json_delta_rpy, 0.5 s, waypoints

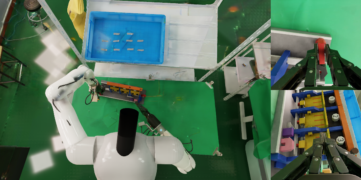R 319 -61 127, 75 66 -1, 10 -9 99, 0. L 417 235 72, 0 -1 -100, 5 100 -1, 15. Camera 40 -42 1347, 30 -1 -95, -1 -100 1

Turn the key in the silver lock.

{"right": {"position": {"x": 0.1, "y": -0.1, "z": 0.0}, "rotation": {"roll": 0.1, "pitch": -0.1, "yaw": 0.1}}, "left": {"position": {"x": 1.3, "y": 0.4, "z": -5.1}, "rotation": {"roll": 0.0, "pitch": -0.1, "yaw": -0.1}, "grip": 0.00}}
